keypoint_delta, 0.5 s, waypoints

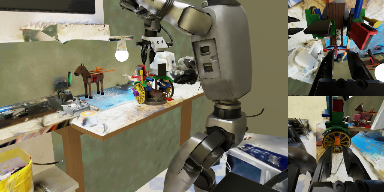R 141 233 988, -84 14 -53, -53 2 85, 20. L 14 140 943, -11 98 19, -86 0 -52, 26. Camera 302, 0 29 96, 100 0 0

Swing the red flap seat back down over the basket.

R500500500502500496498500504 L500498501505500502497499498
